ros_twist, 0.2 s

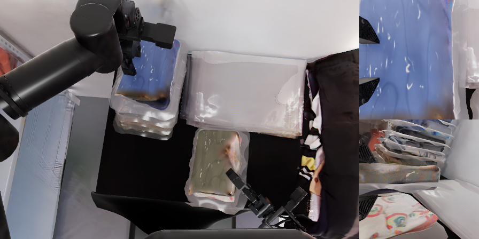R 227 -134 103, 70 64 -32, -4 -42 -91, 42. L 517 200 279, -1 0 -100, -99 11 1, 50. Camera 169 37 1044, 24 2 -97, 8 -100 0

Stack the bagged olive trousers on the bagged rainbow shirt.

right_twist: {linear: {x: -0.003, y: -0.007, z: 0.000}, angular: {x: 0.00, y: 0.02, z: 0.00}}
right_gripper: {position: 0.081}
left_twist: {linear: {x: 0.000, y: -0.001, z: -0.002}, angular: {x: 0.00, y: 0.00, z: 0.00}}
left_gripper: {position: 0.050}
